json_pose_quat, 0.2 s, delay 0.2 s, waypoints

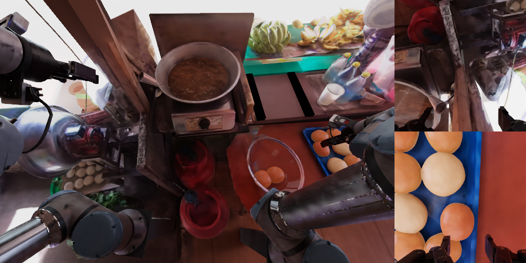R 439 -521 111, 16 6 -98, -33 94 1, 51. L 374 371 513, 49 1 -87, -1 100 1, 88. Camera 73 2 843, 45 9 -89, 11 -99 -5
{"right": {"position": [0.439, -0.521, 0.111], "rotation": [0.085, -0.167, 0.982, 0.018], "gripper": 0.051}, "left": {"position": [0.374, 0.371, 0.513], "rotation": [0.256, -0.002, 0.967, 0.005], "gripper": 0.088}}

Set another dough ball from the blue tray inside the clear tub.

{"right": {"position": [0.444, -0.535, 0.071], "rotation": [0.086, -0.173, 0.981, 0.016]}}
